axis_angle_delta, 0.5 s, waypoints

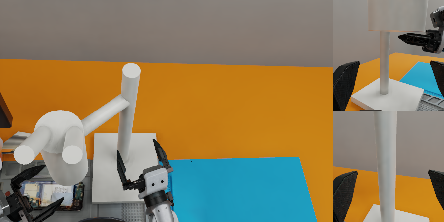R 307 -70 226, 95 30 12, 31 -95 0, 81. L 237 118 202, 50 -83 27, -86 -51 3, 82. Camera 2 -1 964, 47 -17 -86, -7 -99 15

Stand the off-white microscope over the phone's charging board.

right position: -0.4 0.0 -0.1; rotation: -0.01 -0.97 0.23 1.7; gripper: 8.2
left position: -0.6 0.7 0.3; rotation: -0.60 -0.75 -0.27 1.8; gripper: 8.2
